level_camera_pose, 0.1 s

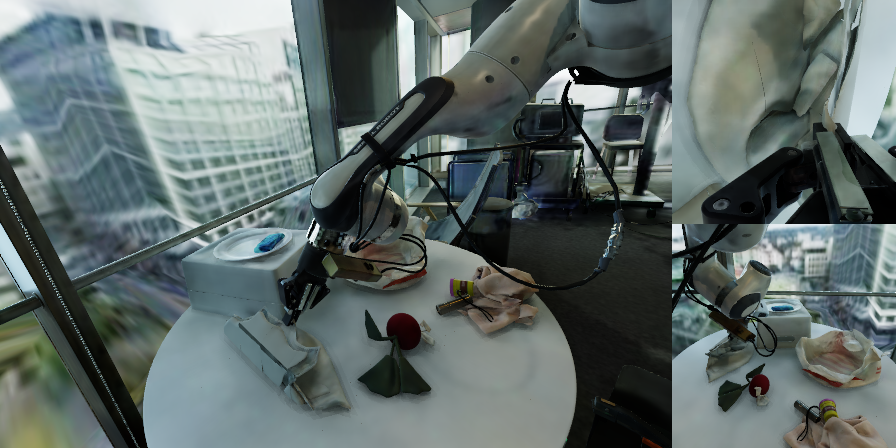R -141 368 476, -54 81 -21, -58 -54 -60, 9. Camera 489, -4 34 94, 99 12 0
R465592369446581479442446440009

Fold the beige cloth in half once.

R467593371441576475446439442000
